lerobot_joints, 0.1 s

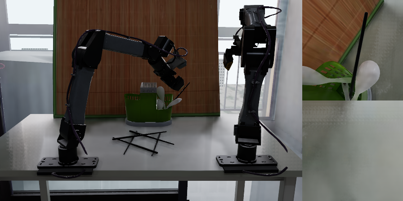R joints -13 77 97 -84 -7 -11, 272 -354 296, 44 2 -90, 0 -100 -2, 93. L joints -52 105 92 -26 -13 18, 355 -79 225, 64 -46 -62, -75 -55 -37, 92. Camera -950 37 483, 97 -1 -26, -2 -100 0
{"right_j1.pos": -13.3, "right_j2.pos": 77.3, "right_j3.pos": 96.6, "right_j4.pos": -83.8, "right_j5.pos": -6.9, "right_j6.pos": -11.4, "right_grip.pos": 100, "left_j1.pos": -51.5, "left_j2.pos": 105.5, "left_j3.pos": 92.4, "left_j4.pos": -25.9, "left_j5.pos": -12.9, "left_j6.pos": 17.8, "left_grip.pos": 99}

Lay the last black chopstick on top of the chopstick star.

{"right_j1.pos": -13.3, "right_j2.pos": 77.3, "right_j3.pos": 96.6, "right_j4.pos": -83.8, "right_j5.pos": -6.9, "right_j6.pos": -11.4, "right_grip.pos": 100, "left_j1.pos": -51.6, "left_j2.pos": 109.8, "left_j3.pos": 94.2, "left_j4.pos": -17.4, "left_j5.pos": -10.2, "left_j6.pos": 22.6, "left_grip.pos": 100}
